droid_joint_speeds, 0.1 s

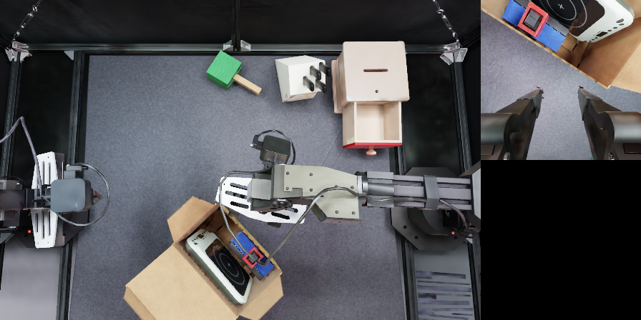R joints -3 9 -9 10 79 99, -12 -22 207, -17 16 -97, 24 96 11, 39. L joints 1 -49 41 2 71 -4, 16 270 227, 3 -45 -89, 100 10 -1, 0. Camera -3 -1 857, 14 0 -99, 0 -100 0

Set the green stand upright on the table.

[-0.20, 0.09, -0.03, -0.07, 0.00, -0.56, 0.28, 0.00, 0.00, 0.00, 0.00, 0.00, 0.00, 1.00]
